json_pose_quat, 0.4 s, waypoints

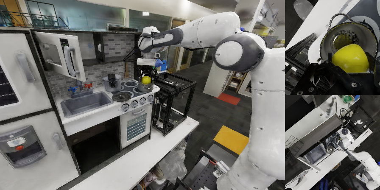R 680 -31 580, 0 0 -100, 73 69 0, 70. Camera 88 518 910, 66 -58 -48, -64 -77 5
{"arm": {"position": [0.680, -0.031, 0.580], "rotation": [0.002, 0.396, 0.918, 0.000], "gripper": 0.070}}

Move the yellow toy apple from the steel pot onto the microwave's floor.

{"arm": {"position": [0.676, -0.029, 0.619], "rotation": [0.000, 0.396, 0.918, -0.002], "gripper": 0.030}}
